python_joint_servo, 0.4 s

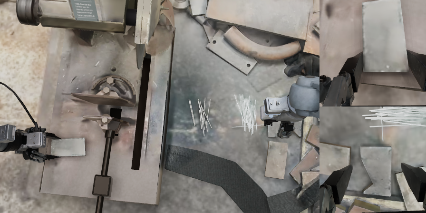R joints 6 34 -92 82 27 -25 -30, 365 -369 68, 0 1 -100, 99 -16 0, 70. L joints 30 -46 19 -42 -5 -32 73, 413 313 88, -9 -62 -78, -99 15 0, 55. Camera 108 54 1434, 27 -5 -96, -18 -98 0
right.servo_j([0.111, 0.601, -1.612, 1.423, 0.470, -0.429, -0.531])
right.gripper.move(0.070)
left.servo_j([0.526, -0.799, 0.333, -0.741, -0.093, -0.554, 1.276])
left.gripper.move(0.055)

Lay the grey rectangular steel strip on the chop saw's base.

right.servo_j([0.124, 0.606, -1.635, 1.421, 0.479, -0.424, -0.524])
left.servo_j([0.524, -0.794, 0.350, -0.747, -0.091, -0.547, 1.265])
left.gripper.move(0.069)
